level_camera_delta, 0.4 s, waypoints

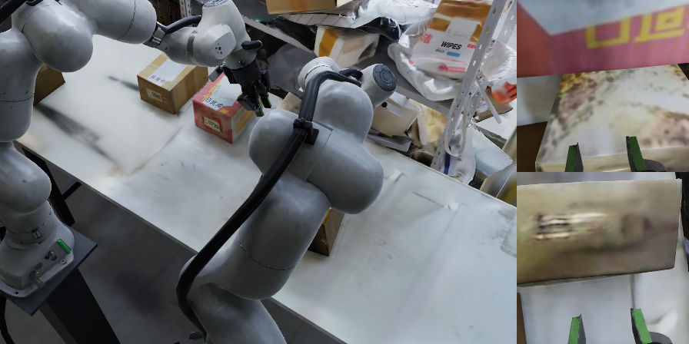R 166 1108 1014, -34 86 37, 49 -17 85, 40. L 18 1119 1087, 35 92 -19, 47 0 88, 39. Camera 1260, 0 79 61, 100 0 0

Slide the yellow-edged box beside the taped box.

R521414452495498499499 L493470461499499498501
